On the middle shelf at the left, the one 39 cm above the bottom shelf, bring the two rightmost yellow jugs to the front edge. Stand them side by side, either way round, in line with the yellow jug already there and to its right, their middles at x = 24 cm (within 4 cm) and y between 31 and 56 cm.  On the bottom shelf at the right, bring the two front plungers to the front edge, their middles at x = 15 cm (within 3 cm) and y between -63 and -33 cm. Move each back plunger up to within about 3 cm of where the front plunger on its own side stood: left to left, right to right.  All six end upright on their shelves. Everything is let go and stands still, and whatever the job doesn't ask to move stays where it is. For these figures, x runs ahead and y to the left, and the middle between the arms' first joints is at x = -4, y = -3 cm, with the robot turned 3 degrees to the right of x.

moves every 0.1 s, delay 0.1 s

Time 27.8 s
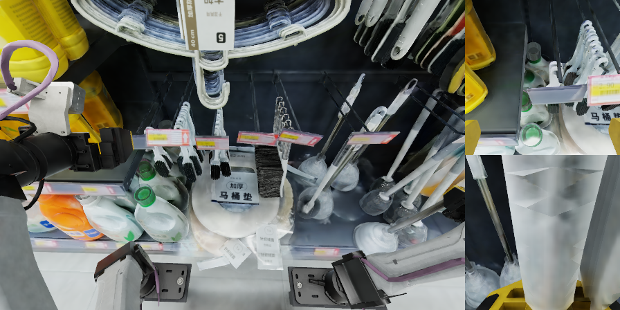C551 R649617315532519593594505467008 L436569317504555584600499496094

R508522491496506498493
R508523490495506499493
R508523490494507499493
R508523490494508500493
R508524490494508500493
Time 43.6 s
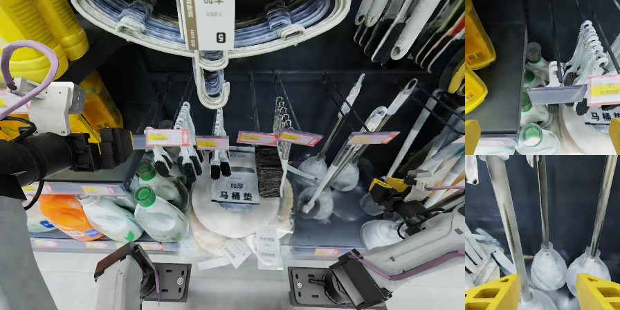C551 R611628329487519597599504513042 L436569317504555584600499496094

R490492521501492498500
R491493519501493498500
R496494514501495498500
R498495512501496499500
R499496511500497499500
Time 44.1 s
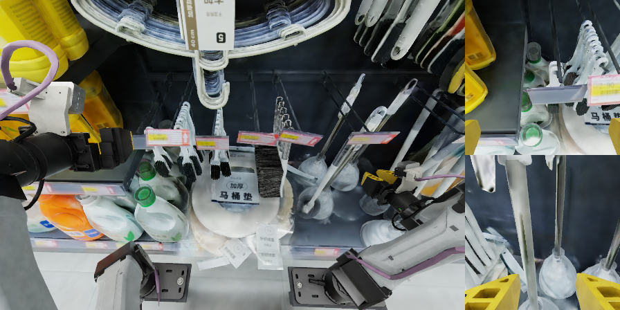C551 R606627335478519596597503522042 L436569317504555584600499496094

R498496511500497499500
R497496511500497499500
R498495511501497499500
R499495511501497499500
R500495510
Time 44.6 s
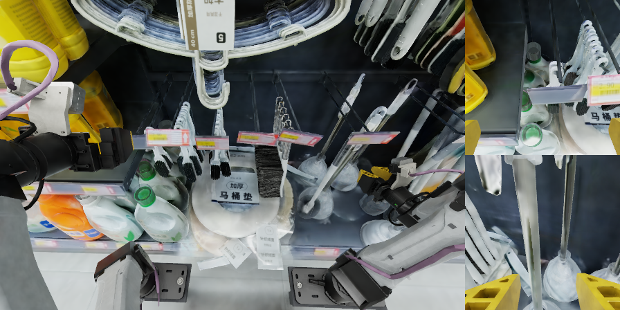C551 R604628338474520594596503526042 L436569317504555584600499496094

R502494508
R503494506
R505494505
R505494505
R505494505
R505494504
